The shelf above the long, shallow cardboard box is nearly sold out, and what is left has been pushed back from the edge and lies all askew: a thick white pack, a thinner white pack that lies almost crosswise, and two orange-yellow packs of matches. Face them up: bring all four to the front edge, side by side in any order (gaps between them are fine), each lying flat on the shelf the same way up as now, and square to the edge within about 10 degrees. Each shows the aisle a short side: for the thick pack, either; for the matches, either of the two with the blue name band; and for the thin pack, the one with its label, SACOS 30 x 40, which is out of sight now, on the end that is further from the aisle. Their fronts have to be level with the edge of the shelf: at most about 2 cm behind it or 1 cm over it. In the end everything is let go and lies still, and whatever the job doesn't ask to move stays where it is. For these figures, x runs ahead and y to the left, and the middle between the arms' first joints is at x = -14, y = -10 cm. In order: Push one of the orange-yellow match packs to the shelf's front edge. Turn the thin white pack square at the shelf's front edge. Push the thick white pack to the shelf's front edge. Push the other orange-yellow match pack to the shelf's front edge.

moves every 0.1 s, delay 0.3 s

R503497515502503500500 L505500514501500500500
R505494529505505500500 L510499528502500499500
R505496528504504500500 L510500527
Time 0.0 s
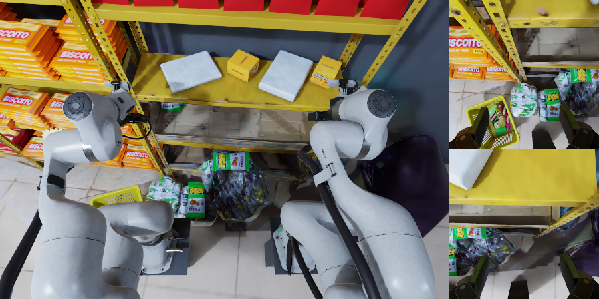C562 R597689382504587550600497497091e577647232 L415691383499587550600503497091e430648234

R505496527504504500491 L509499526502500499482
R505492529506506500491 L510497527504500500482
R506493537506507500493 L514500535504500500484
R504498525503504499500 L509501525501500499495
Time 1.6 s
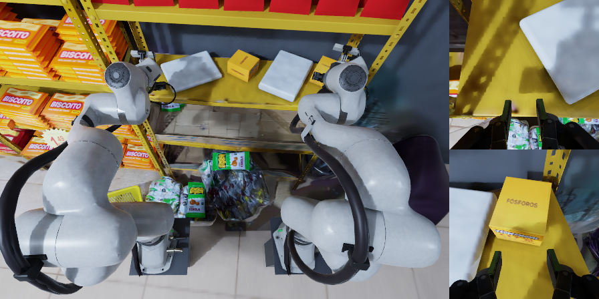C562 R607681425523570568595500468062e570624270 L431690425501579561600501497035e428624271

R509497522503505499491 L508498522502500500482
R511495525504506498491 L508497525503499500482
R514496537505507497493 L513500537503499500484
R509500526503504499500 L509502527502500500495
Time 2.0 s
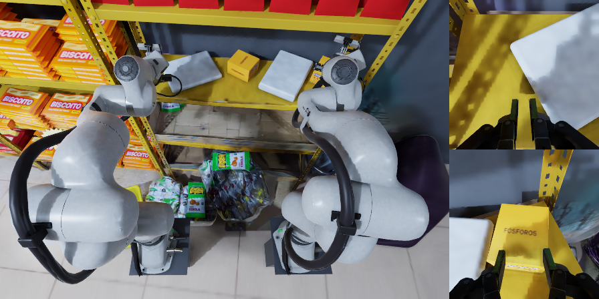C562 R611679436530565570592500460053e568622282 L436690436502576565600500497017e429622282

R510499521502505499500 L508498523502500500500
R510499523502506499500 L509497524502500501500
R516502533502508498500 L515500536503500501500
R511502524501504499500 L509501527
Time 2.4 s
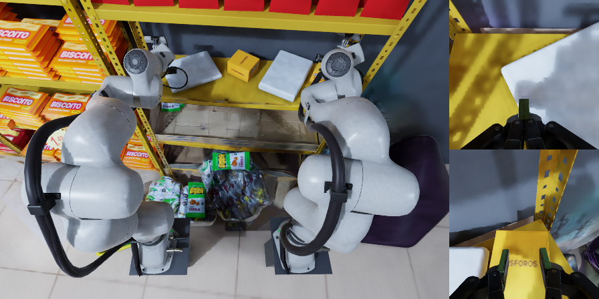C562 R616678447537560571588501453044e568622294 L441690447502574567600500497001e430621292

R503499509 L508500523
R498499498 L511498524501499500500
R499500498 L516500533
L509502526
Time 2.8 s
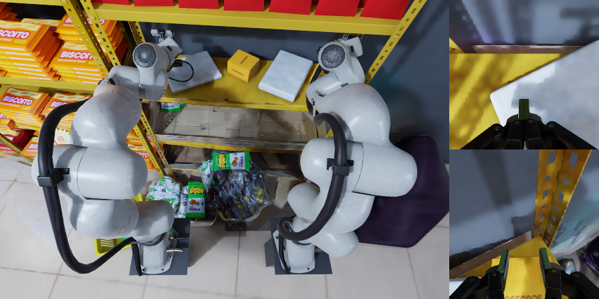C562 R622678456543558569585500447044e571622303 L445690457502572569600500497001e431621303

L506500518
L508499514
L510501516
L507501515
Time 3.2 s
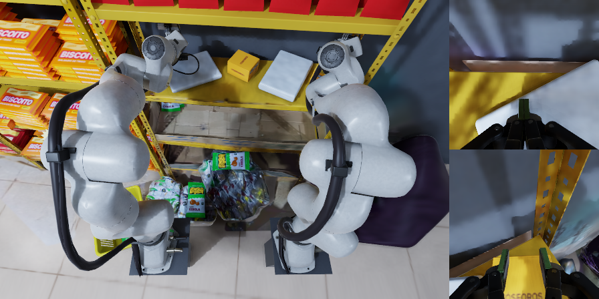C562 R621678455543558569585500447044e570622302 L450690467502571570600500498001e430623312

L505500510
L505499507
L504501507
L503501508
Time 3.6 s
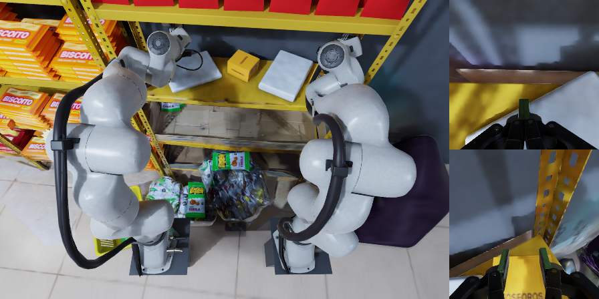C562 R621678456543558569585500447044e570622302 L454690473502571570600500498001e430624317

L504501508
L505500507
L503499505
L501500502
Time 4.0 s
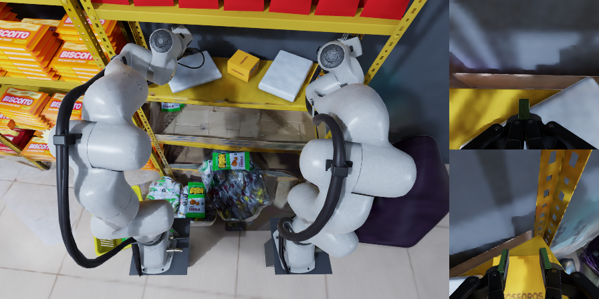C562 R621678456543558569585500447044e570622302 L455691475502571570600500498001e430625320

hold
hold
hold
R505505510499504501500 L506502508499500500500
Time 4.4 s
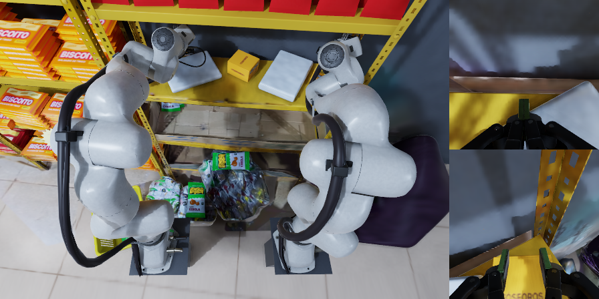C562 R621678456543558569585500447044e572622303 L456691477502571570600500498001e430626322

R510511520498508502500 L512503515498500500500
R513514528496510503500 L519506522497500500500
R513515526495509503500 L521508523496500500500
R506511515495505502500 L519510520496500500500
R502508507497502502500 L518510518496500500500
R498503497 L508509510496500500500
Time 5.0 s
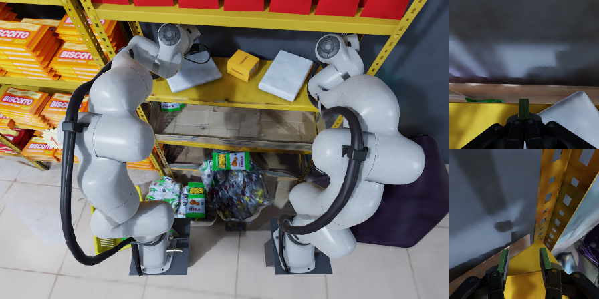C562 R625683463548563561578500438044e580623310 L462693482502574568600500498001e430628328

R495501493 L502508505496500500500
R490499490501496500500 L501503497
R486498489501493500500 L506500492
R483500488500490500500 L514499488499499500500
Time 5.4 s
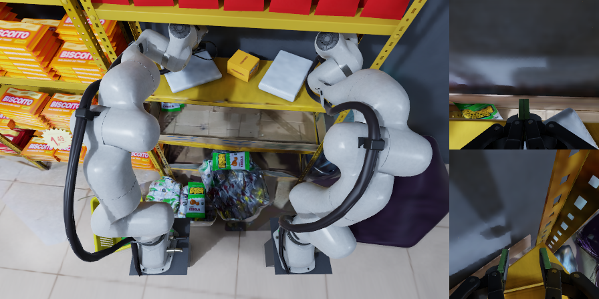C562 R626686465548567557576500435044e586624314 L467697488501578563600500498001e432632336

R481500488500490500500 L518499486
R480500486500489501500 L522501484498498500500
R482501483500489500500 L522502482497498500500
R486501481499489501500 L519502480497498500500
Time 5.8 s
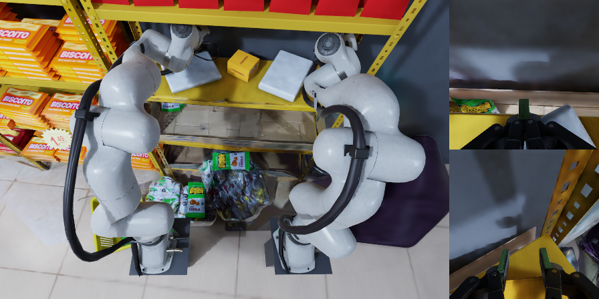C562 R620685462542566562583500444044e579622309 L471697485501579562600500498001e433632335

R490502478498490501500 L520502479499498500500
R492502477496490502500 L519502478500498500500
R492501477495490502500 L518502477500497500500
R491499477494490502500 L517502477
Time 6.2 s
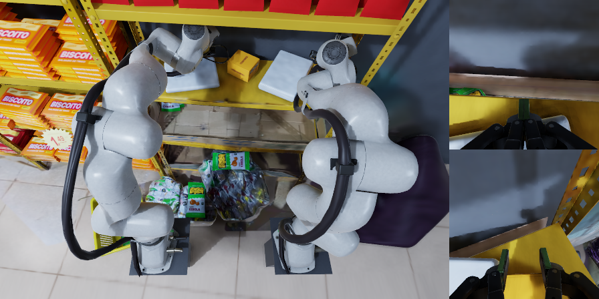C562 R613685456531567567591500458045e572622303 L479697478500580560600500501001e435630331

R492499477494490502500 L515502476499498500500
R492499477494490502500 L513502474499497500500
R492500477494490501500 L512501472
R500500500500500500500 L500500500
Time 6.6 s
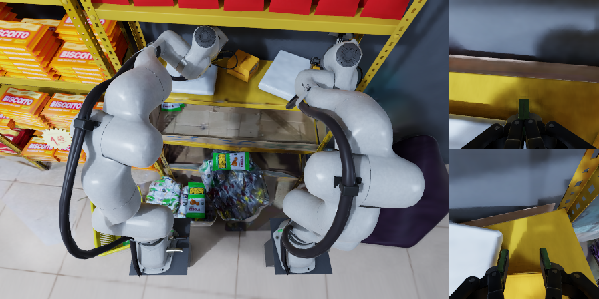C562 R609685448519573566596500472045e571621295 L486697469498580560600500504001e436627326

R500500500500500500500 L500500500
R502500506 L500501503
L508501492
R501497498 L500497497
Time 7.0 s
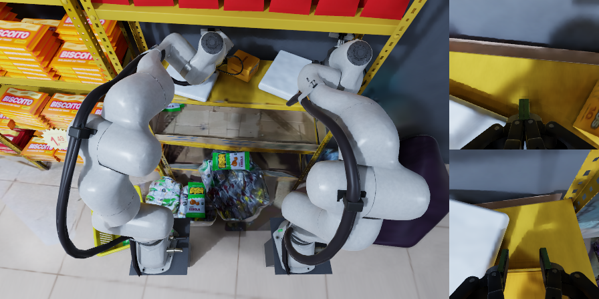C562 R607684443513576564598500480045e572621290 L489697463496580559600500507001e437626321

L497500501
hold
hold
hold
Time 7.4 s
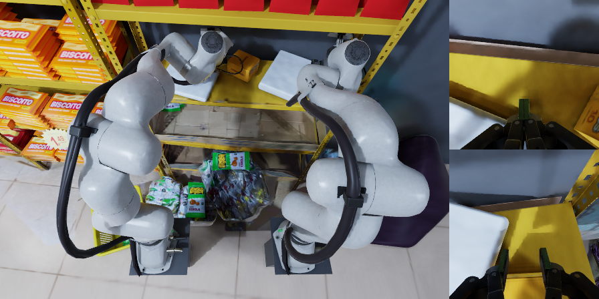C562 R607684444514576564598499480045e572621291 L489697462496580559600500507001e437626321

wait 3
R499500498 L501500495
R498500496 L502499490
R497500493 L504498481501499500500
R495500491499500501500 L505498476501497500500
R494500489498497501500 L505500471499497500500
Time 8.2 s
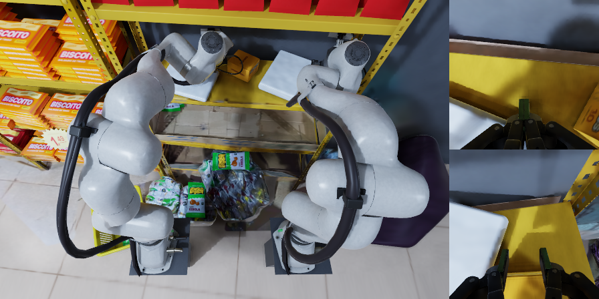C562 R607684443514575564598499480045e572621290 L490697461496581559600500506001e437626320

R494500487496495501500 L504502470498497500500
R495500488496494501500 L501502469497497500500
R495499489497493501500 L499502468497497500500
R496500493498494501500 L496502469497497500500
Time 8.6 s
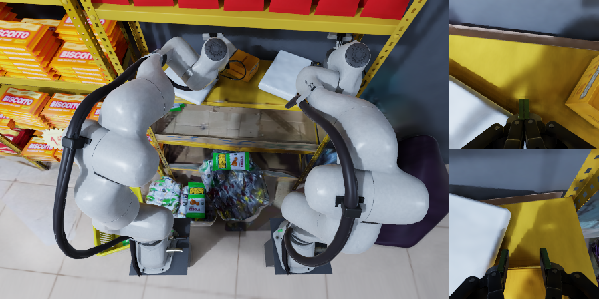C562 R606684440512576563598499482045e571621287 L492696452495580559600499509001e436623313

R497500494498496501500 L494502470497498500500
R498497499501498500500 L493502470497498500500
R499494503503499500500 L491501470497497500500
R500497519507503500500 L490500474498497500500
